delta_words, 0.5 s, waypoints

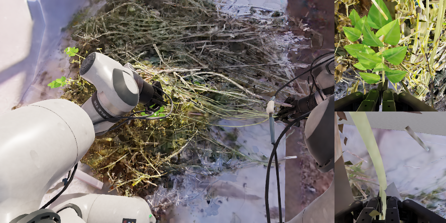R 380 824 361, -57 82 6, -10 0 -100, 10. L -88 685 382, 45 88 13, 28 -27 92, 5. Camera 915, -10 89 45, 99 11 0

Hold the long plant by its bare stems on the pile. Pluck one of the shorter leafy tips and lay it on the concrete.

R right 0 close 10 L right 184 down 14 near 69 tipaway 0 close 1
